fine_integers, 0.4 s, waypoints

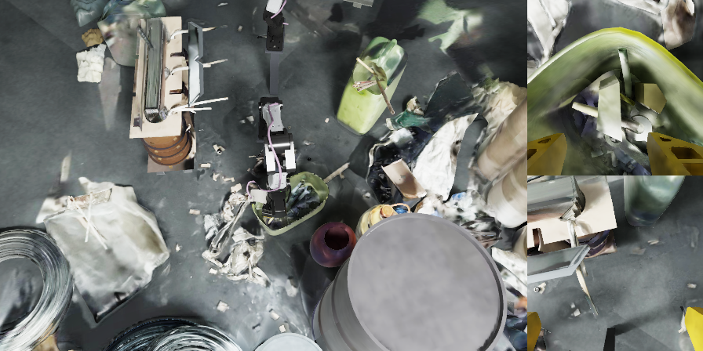R 279 -274 718, 50 0 -87, -1 -100 -1, 94. L -19 503 153, 19 -1 -98, -6 -100 0, 54. Camera -50 1163 1759, 3 -45 -89, -100 -7 0
27873,-27444,71817,-30287,269,-8059,9440,-1896,50261,15255,31202,-898,3032,5368

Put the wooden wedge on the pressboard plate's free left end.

27870,-27437,71829,-30284,269,-8063,9440,-1661,50219,9142,31151,-1030,3206,5306
